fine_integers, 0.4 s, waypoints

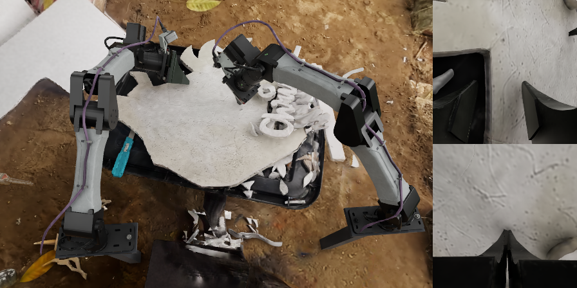R 396 -23 50, 30 28 -91, 69 -73 0, 0. L 513 153 26, 6 -92 -40, -74 -31 59, 56. Camera -150 110 868, 43 -5 -90, -7 -100 2
39616,-2331,4959,-27276,-10852,-5769,0,51253,15268,2634,18702,-7901,6013,5642

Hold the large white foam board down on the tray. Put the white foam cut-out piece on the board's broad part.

38319,-3745,2665,-27759,-11040,-4577,0,49140,14470,4396,19160,-7412,5142,5587
